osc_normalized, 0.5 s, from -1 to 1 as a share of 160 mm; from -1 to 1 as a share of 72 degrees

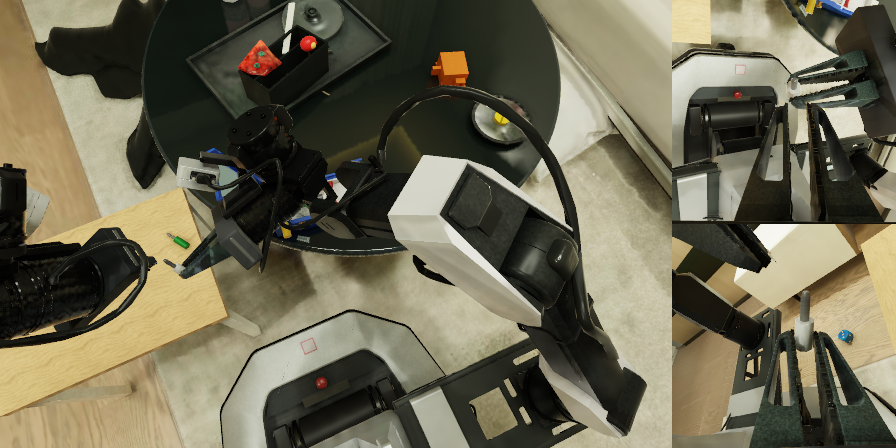R 332 83 262, -25 95 -18, 72 7 -69, 9. L 332 116 311, 23 -41 -88, 16 -88 45, 12. Camera 157 -33 742, 31 -13 -94, -39 -92 0

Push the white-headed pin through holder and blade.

[0.000, 0.000, 0.000, 0.000, 0.000, 0.000, 1.00, -0.005, 0.017, 0.043, 0.000, 0.000, 0.000, 0.77]
